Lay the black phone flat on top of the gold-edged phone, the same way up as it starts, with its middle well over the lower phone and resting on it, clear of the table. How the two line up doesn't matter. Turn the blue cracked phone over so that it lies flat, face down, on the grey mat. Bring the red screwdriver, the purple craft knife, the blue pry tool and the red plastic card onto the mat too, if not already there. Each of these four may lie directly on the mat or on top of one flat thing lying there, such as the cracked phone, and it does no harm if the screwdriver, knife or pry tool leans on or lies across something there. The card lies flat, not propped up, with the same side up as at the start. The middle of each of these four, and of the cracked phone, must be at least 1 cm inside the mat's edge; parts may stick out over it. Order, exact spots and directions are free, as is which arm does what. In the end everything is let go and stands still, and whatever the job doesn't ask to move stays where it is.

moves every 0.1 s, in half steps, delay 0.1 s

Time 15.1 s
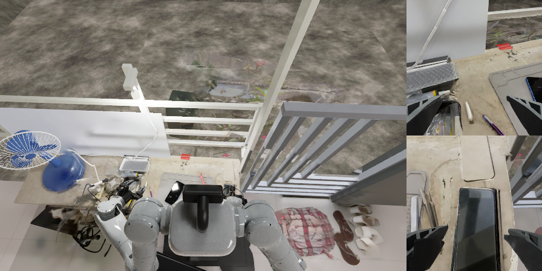C559 R540818334505586550599500490073e585742244 L402800348534556575592498461079e435750244

R499458484
R499486494
R503500496
hold
L506504503499506504500e494498501
L517516509493520515500e473496503
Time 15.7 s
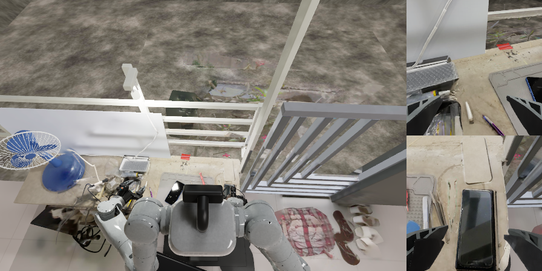C559 R539811332505586550600500490073e586739241 L402800348534557575592498460079e434750244

L534532516487538530500e448490509
L546544514485558542500e427482514
L552558503481574552500e409474521
L545570483478582559500e400464526
L533574463475588561500e401456532
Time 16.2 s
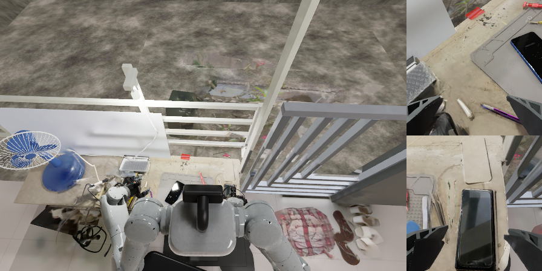C559 R540811332505586550600500490073e586739241 L411813349537582544554520418079e416744249

L516572444473592560500e404448536
L493564434474590558500e412444540
L478554429477584551500e425444538
L469542432479572541500e442448533
L469528442482554531500e457458527
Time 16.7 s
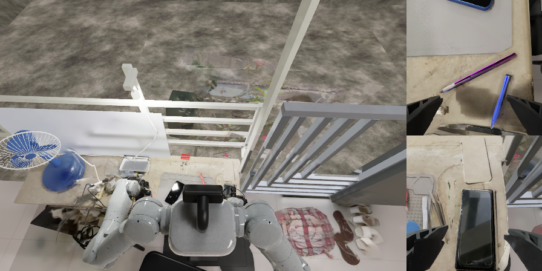C559 R540811332505586550600500490073e586739241 L407827336511599508480510403079e397733256

L480514464489532518500e475474518
L495506483495514507500e490490509
L501502496
hold
hold
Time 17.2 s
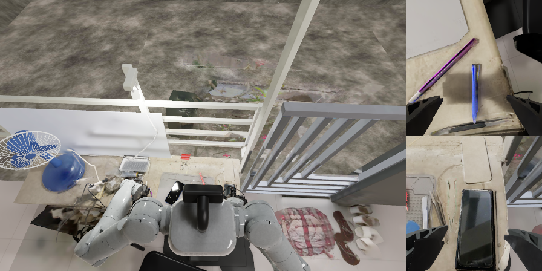C559 R540811332505586550600500490073e586739241 L404829330500600500460500408079e392728260

hold
hold
L500508498500500500460
L502516498500498500460
L503520496500498500465
L502520498500500498484
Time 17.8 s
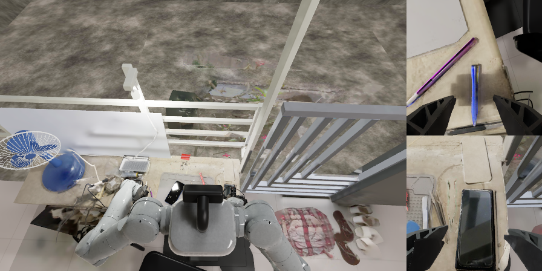C559 R540811332505586550600500490073e586739241 L404832329500600500460500408036e392729260

L500512500500500498464
L500506500500498500469
L500502500500498500484
L500502498500498500493
L500502498500500500493
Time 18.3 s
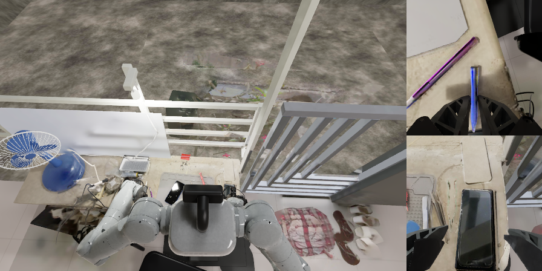C559 R540811332505586550600500490073e586739241 L404833330500600501460501408007e393730260

L500502498500500500493
L500480498
L502458498
L538438501500516500493
L580432497500534500493
L561460498500524498493
L523488498500508498493
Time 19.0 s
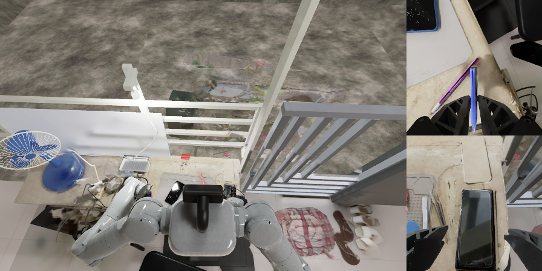C559 R540811332505586550600500490073e586739241 L413821329500600500448500414007e390726260

hold
hold
hold
L513514496e510514500
L548542494500504500493e530546501
L586560494498508500493e547570508
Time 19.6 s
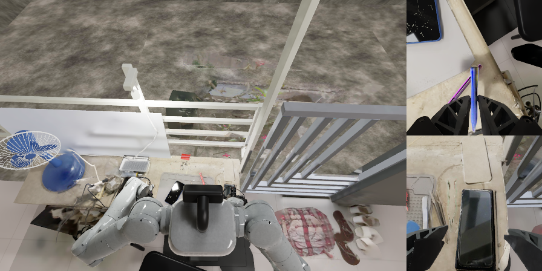C559 R540811332505586550600500490073e586739241 L417824329499600501445500416007e392728260

L587550499498510498493e543560511
L548522504501506496493e521528508
L512506502
hold
hold
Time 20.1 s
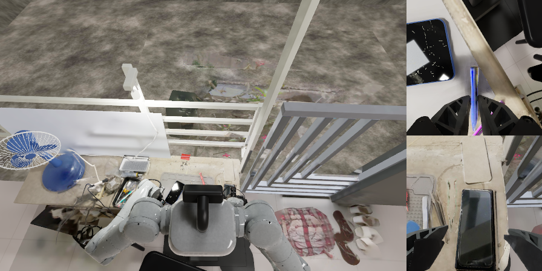C559 R540811332505586550600500490073e586739241 L428830328500600500442500419007e397736261

hold
L500506502
L500510500
L500510498
L502510498
L502506500500500500514
L502502500500500500512
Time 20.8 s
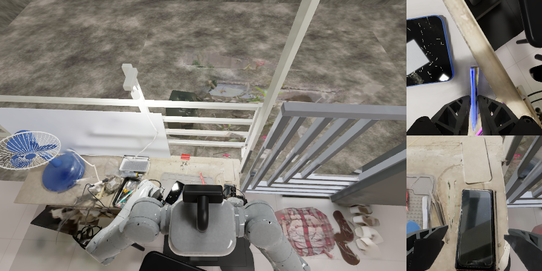C559 R540811332505586550600500490073e586739241 L428832329501600500442500419008e398737261

L500500500500500500509
hold
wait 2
L500478500
L500458500
L500422502505486493540e463450490
